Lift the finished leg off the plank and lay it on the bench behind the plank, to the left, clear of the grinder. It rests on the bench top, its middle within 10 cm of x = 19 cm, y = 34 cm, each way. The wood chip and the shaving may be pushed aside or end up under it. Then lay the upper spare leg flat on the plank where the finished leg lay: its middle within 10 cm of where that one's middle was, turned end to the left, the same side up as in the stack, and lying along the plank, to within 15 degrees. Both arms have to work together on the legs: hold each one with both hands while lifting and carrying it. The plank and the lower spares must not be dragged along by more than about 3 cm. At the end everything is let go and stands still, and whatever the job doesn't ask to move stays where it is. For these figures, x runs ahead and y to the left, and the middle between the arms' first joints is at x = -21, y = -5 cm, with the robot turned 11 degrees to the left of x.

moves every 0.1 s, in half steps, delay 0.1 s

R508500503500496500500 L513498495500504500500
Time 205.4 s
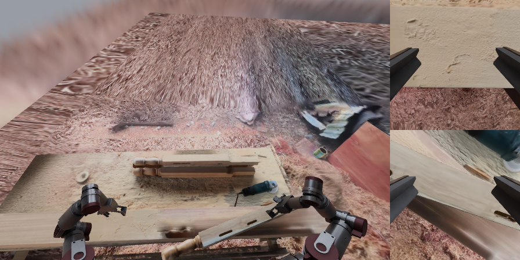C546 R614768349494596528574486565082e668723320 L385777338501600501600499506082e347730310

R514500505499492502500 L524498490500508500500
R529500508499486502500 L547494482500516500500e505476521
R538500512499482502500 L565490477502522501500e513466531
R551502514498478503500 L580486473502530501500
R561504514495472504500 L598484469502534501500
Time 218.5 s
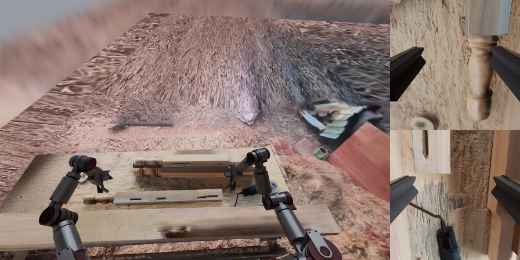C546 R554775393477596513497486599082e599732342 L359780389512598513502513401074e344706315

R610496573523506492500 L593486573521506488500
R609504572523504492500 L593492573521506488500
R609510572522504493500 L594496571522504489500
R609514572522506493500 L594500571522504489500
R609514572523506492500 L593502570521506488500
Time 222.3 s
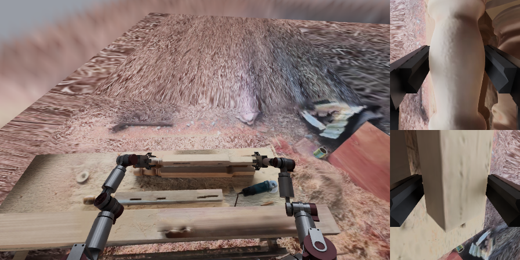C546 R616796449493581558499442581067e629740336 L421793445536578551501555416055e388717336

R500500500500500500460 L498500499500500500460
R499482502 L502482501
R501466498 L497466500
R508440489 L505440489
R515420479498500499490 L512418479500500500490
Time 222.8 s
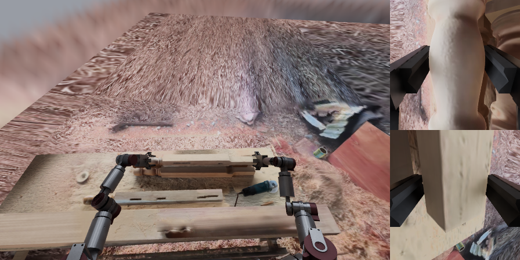C546 R617792447494582557499443582067e630740336 L422789443536578551501554416055e384717335

R541436446496500499490 L528434446497500500490
R559454417496498502490 L551454416496500499490
R575484396494500501490 L559480399494500501490
R576500395493500500490 L561492396496500502490
R576510392493500500490 L565498397494500501490
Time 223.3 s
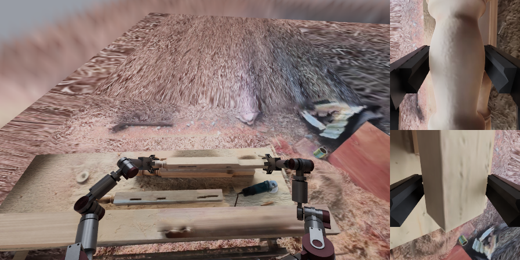C546 R629780428493584553498446584067e643741328 L434777424535581548502550414055e368716330

R576508392493500500490 L566500400494502501490
R577510390491500499490 L569500399494502501490
R578510393494502498490 L570500397
R576510392494500498490 L571500396496502499490
R577514388491500499490e577470390 L571500396494502501490
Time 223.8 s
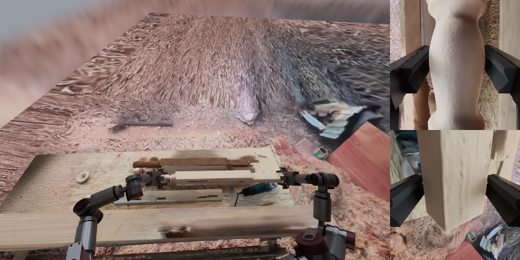C546 R647781401493587549498451587067e662742307 L452778395534583543503545411055e368719329

R577514388491500499490e568464386 L574498398494502501490
R578514386491500499490 L575498396494502501490
R576516382488502499490 L576498395496502499490
R573518383488502499490 L576498395496502499490
R572520384490500500490 L575500396494504501490
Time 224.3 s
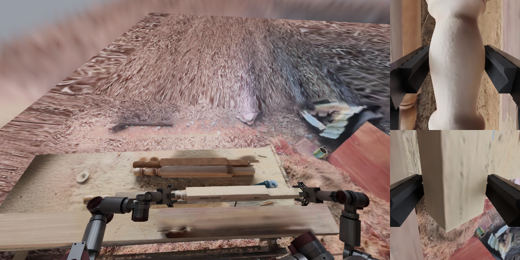C546 R666781373492589544497455589067e674737281 L471778367534586538503540408055e381722332

R571522386490502503490 L575502396494504501490
R560532401492502501490 L566514410e587528495
R551540416494502501490 L556526424497502500490e575536484
R533544443 L538538449
R517548465 L523540470
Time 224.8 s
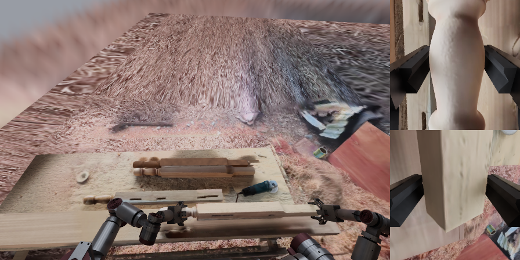C546 R682788349492592540498460592067e672739263 L487783343533588535503536407055e401728332

R506538485 L510534490
R499532494 L504528498
R498516499 L500514503
R498504499 L499504504
L501498506
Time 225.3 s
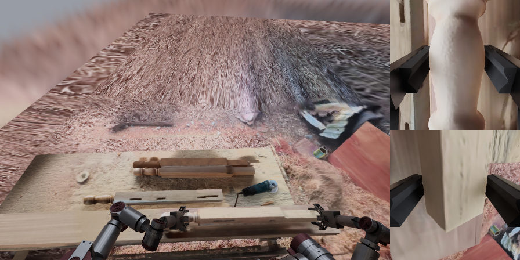C546 R684796346492592539498461592067e669742259 L489790340533588534503535406055e403732330

L502498504
L502498504
L501498506
L501498506
L502498504
R499502502 L500500503
R499504502 L499502504
L501500506
R500502500 L502500504
R500504500 L502504501
hold
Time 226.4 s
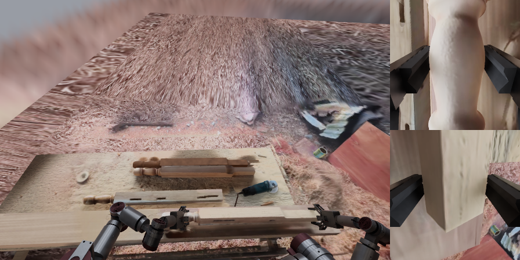C546 R684796346492592539498461592067e668742258 L489791341533588534502535407055e403733330

R499504502 L500502503
R499504502 L500502503e499514492
Le499516492
R500502500 L500504500
R500504500 L500504503
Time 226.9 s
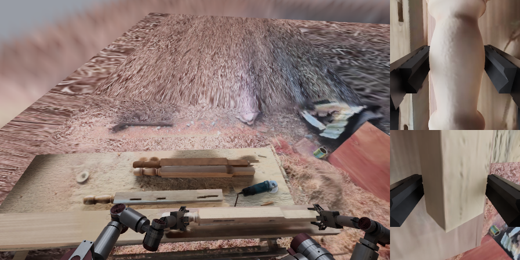C546 R684797346492592539498460592067e668742258 L489791341533588534502536407055e403735329

R500500500 L500500500
R500500500 L500500500
hold
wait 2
R500500500500500500517 L500500500500500500528
R500500500500500500517 L500500500500500500528
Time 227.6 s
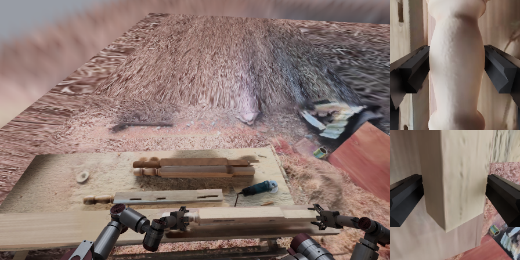C546 R684797346492592539498460592067e668743258 L489791341534588534503536407056e403735329

R500500500500500500514 L500500503500500500524
L499502502500500500507
hold
hold
hold
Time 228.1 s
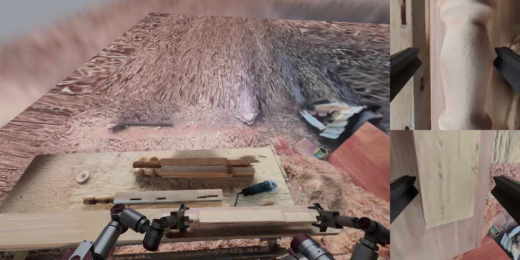C546 R684797346492592539498461592082e668742258 L490791341534587535503536407081e403734329

R499486494 L499488494
R501474488 L500472490
R501452481 L502450484
R502434477 L502432480
R502428484 L505424486
R503426492 L505422493
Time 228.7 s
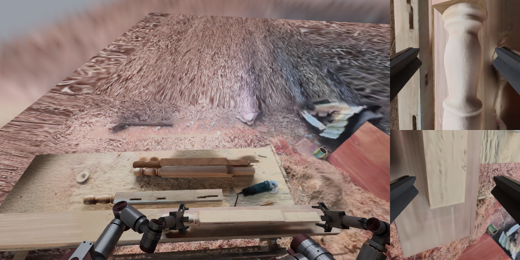C546 R684785343491591540498459591082e671739258 L490780337534588534503535407081e408730331

R501442498 L503438500e529472508
R502460501 L503456502e522482503
R502480501 L503478500
R500494500 L503492500
hold
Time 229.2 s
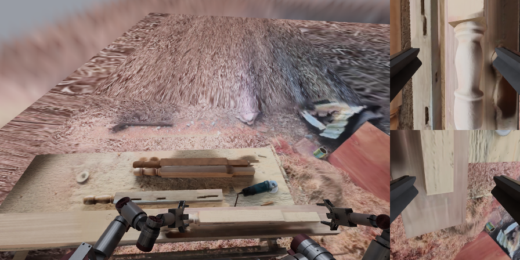C546 R684774342492591540498459591082e675733261 L490768337535587534503536407081e413724333

hold
hold
hold
hold
hold
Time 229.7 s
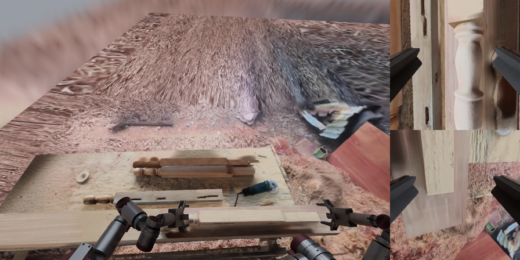C546 R684774342492591540498460591082e675733261 L491768337535587534503536407081e413724333

hold
hold
hold
hold
hold
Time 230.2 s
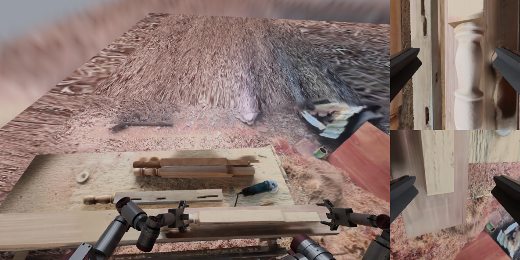C546 R684774342492591540498460591082e675733261 L491768337535587534503536407081e413724333

hold
hold
hold
hold
hold
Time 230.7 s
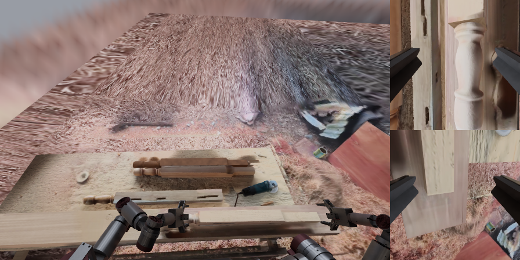C546 R684774342492591540498460591082e675733261 L491768337535587534503536407081e413724333

done
